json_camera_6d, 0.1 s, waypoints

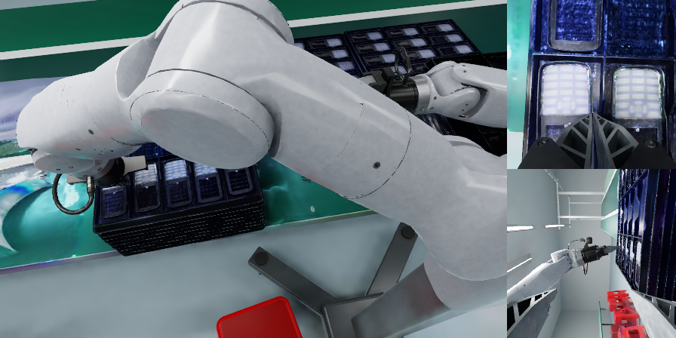R 169 -129 672, -98 16 -10, 1 55 83, 65. L -271 36 697, -5 33 94, 97 -20 12, 1. Camera 762, -1 -56 -83
{"right": {"position": [0.169, -0.129, 0.672], "rotation": [-0.190, -0.816, 0.546, 0.010, 0.555, 0.832], "gripper": 0.065}, "left": {"position": [-0.271, 0.036, 0.697], "rotation": [-0.225, -0.925, 0.308, 0.973, -0.196, 0.123], "gripper": 0.001}}

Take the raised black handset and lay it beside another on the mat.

{"right": {"position": [0.169, -0.128, 0.672], "rotation": [-0.192, -0.812, 0.552, 0.008, 0.561, 0.828], "gripper": 0.066}, "left": {"position": [-0.271, 0.025, 0.679], "rotation": [-0.222, -0.925, 0.308, 0.973, -0.193, 0.123], "gripper": 0.000}}
